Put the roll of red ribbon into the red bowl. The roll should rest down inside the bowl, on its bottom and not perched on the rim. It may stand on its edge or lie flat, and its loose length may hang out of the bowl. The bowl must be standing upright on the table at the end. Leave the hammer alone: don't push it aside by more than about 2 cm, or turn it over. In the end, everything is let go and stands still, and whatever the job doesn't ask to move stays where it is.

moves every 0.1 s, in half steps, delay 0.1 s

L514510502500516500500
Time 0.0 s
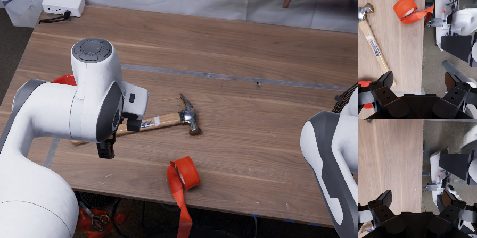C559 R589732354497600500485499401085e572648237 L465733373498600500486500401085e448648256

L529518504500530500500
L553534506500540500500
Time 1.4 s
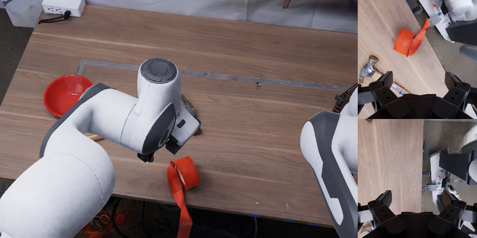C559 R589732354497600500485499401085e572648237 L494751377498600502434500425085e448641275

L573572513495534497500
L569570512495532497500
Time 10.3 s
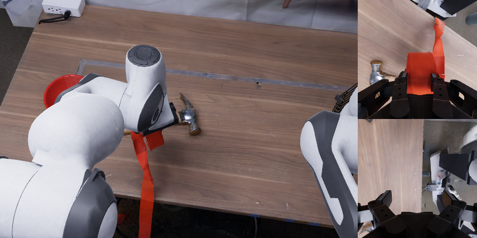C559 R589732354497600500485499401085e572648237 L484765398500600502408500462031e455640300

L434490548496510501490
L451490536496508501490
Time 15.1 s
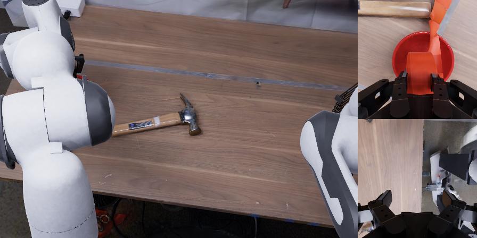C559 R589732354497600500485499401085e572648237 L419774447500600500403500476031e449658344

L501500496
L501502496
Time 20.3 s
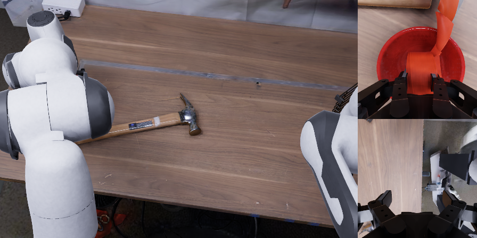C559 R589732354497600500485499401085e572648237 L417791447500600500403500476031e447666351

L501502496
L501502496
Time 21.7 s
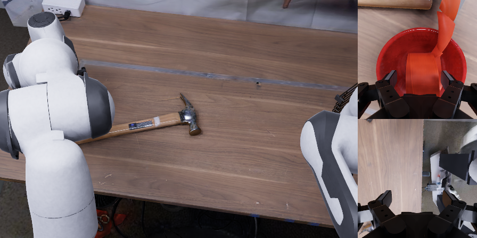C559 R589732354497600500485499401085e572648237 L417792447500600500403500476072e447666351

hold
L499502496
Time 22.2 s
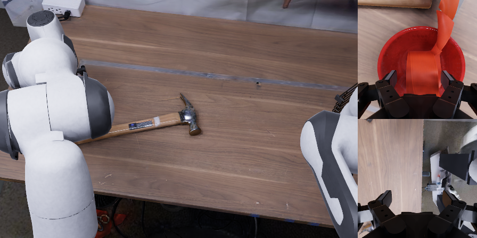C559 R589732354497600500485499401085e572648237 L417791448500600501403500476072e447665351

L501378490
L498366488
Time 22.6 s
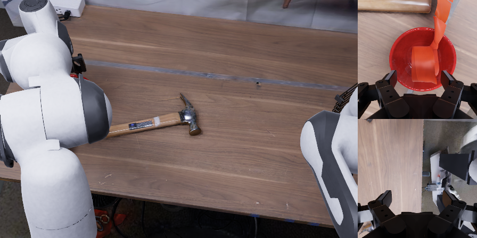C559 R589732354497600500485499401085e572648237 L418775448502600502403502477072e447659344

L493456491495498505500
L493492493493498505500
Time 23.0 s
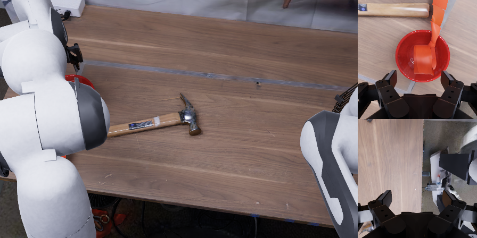C559 R589732354497600500485499401085e572648237 L418765447502600503403503477072e447655340

L491512497493498507500
L492510499495498505500
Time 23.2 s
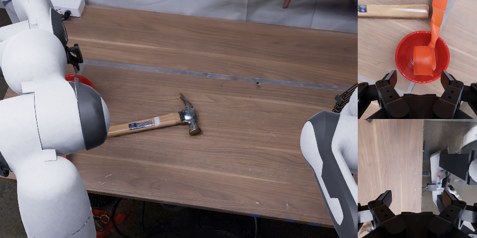C559 R589732354497600500485499401085e572648237 L418765447502600502403502478072e447655340

L494508503497498505500
L499502506
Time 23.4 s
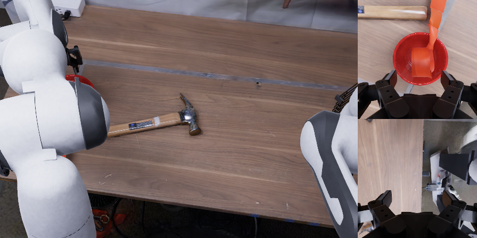C559 R589732354497600500485499401085e572648237 L417767446501600501403501477072e447656340

L499498506
L501496506
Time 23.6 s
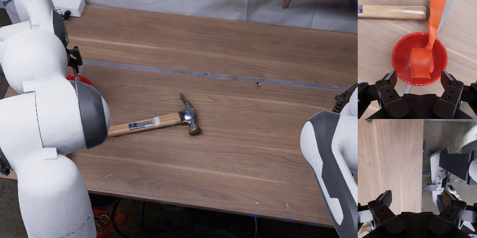C559 R589732354497600500485499401085e572648237 L417767446500600500403500477072e447656341

L501496504
hold
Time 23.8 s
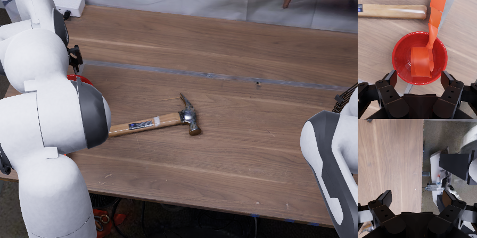C559 R589732354497600500485499401085e572648237 L417767447500600500403500477072e447656341

hold
hold
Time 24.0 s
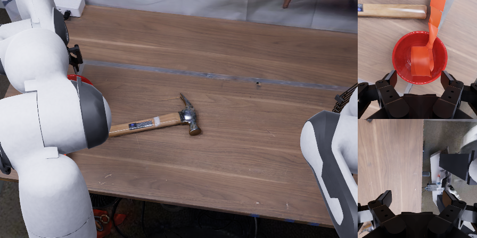C559 R589732354497600500485499401085e572648237 L417766447500600500403500477072e447656341

hold
hold
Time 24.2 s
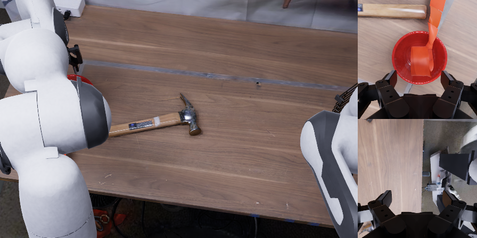C559 R589732354497600500485499401085e572648237 L417766447500600500403500477072e447656341

hold
hold
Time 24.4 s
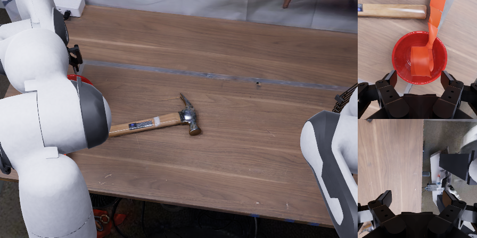C559 R589732354497600500485499401085e572648237 L417766447500600500403500476072e447656341

hold
hold
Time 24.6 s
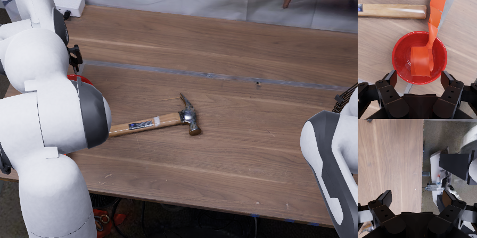C559 R589732354497600500485499401085e572648237 L417767447500600500403500476072e447656341

hold
hold
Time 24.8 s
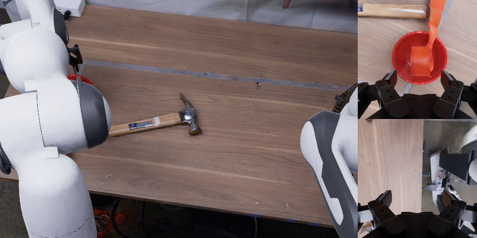C559 R589732354497600500485499401085e572648237 L417767447500600500403500476072e447656341

hold
hold
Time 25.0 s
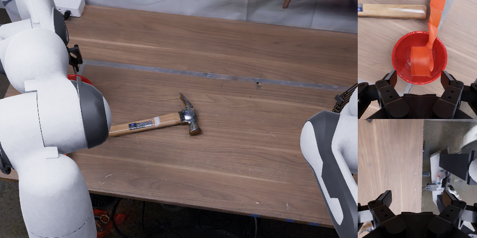C559 R589732354497600500485499401085e572648237 L417767447500600500403500476072e447656341

done
